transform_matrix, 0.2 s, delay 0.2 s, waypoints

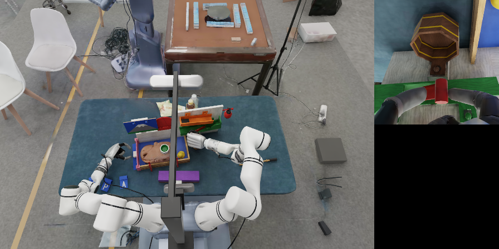R 456 -97 151, 65 -12 -75, 7 99 -10, 26, tips 2 97 122, -13 120 150, -15 79 83, -30 81 74, -49 81 77. L 407 307 69, 13 -91 -39, 99 15 -3, 46, tips 6 87 129, 26 128 147, 27 71 84, 38 80 72, 51 86 60. Camera -151 -24 1290, 52 -2 -85, -4 -100 0
right matrix: -0.761 0.069 0.645 0.456 -0.010 0.993 -0.118 -0.097 -0.649 -0.096 -0.755 0.151; gripper: 0.026; thumb: 0.002 0.097 0.122; index: -0.013 0.120 0.150; middle: -0.015 0.079 0.083; ring: -0.030 0.081 0.074; little: -0.049 0.081 0.077
left matrix: -0.085 0.988 0.132 0.407 0.377 0.154 -0.913 0.307 -0.922 -0.028 -0.385 0.069; gripper: 0.046; thumb: 0.006 0.087 0.129; index: 0.026 0.128 0.147; middle: 0.027 0.071 0.084; ring: 0.038 0.080 0.072; little: 0.051 0.086 0.060

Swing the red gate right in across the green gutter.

right matrix: -0.768 0.075 0.635 0.458 -0.004 0.993 -0.122 -0.109 -0.640 -0.096 -0.762 0.153; thumb: 0.002 0.097 0.121
left matrix: -0.084 0.988 0.129 0.407 0.375 0.151 -0.915 0.307 -0.923 -0.028 -0.383 0.069; gripper: 0.053; thumb: 0.006 0.088 0.128; index: 0.026 0.127 0.147
